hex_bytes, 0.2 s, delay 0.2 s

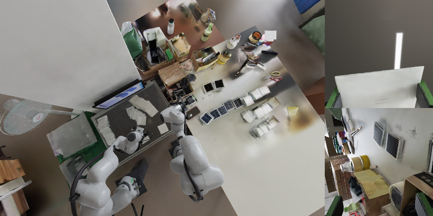R 248 1082 224, 75 45 49, -38 89 -24, 91. L -194 1347 -112, 13 99 -9, 82 -6 56, 89. Camera 1364, 0 99 14, 100 0 0

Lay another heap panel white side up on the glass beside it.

8008008008008008000017FE7EE84080980580B3C0
